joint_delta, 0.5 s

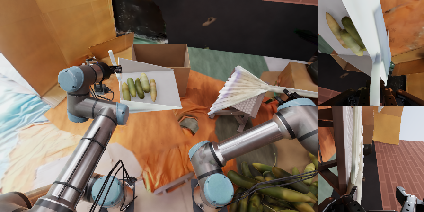R joints 15 -32 62 -15 -21 -107, 521 -683 310, 81 58 10, -10 -2 99, 77. L joints 76 -112 125 -154 -96 -11, 506 207 567, 73 -28 -63, 19 96 -20, 19. Camera -105 2 1239, 51 1 -86, -1 -100 -2

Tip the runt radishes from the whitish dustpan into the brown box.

R500500500500500500499 L264433497661873167481
